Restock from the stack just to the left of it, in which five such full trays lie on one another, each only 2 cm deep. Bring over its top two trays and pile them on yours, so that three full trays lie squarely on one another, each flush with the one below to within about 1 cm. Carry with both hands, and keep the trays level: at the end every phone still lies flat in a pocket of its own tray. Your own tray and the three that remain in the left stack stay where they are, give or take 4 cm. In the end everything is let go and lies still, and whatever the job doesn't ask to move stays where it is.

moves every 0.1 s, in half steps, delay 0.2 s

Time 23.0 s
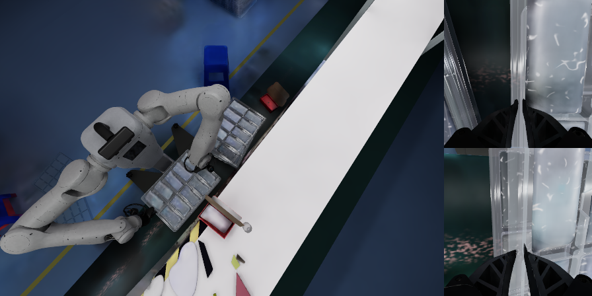C574 R402781224522595520562470573013e317683212 L474780295502600502436503424010e494650335

R491526496 L491524500
R494524497 L496522500
R495524498 L497522499
R495522498 L498520501
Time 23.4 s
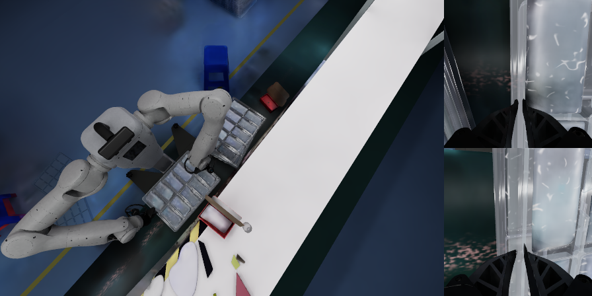C574 R401786223522595520562470573013e320681209 L474785294502600502435503424010e496656334

R495520498 L496516502
R495518498 L496514502
R495516498 L497514499
R494516497 L497512499
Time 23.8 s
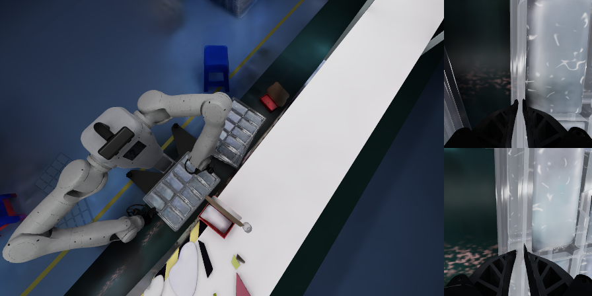C574 R401790223522595520562470573013e323679206 L474789294502600502436503424010e496658332

R495514498 L497510499
R495514498 L498510501
R495512498 L498510501
R495512498 L498508501
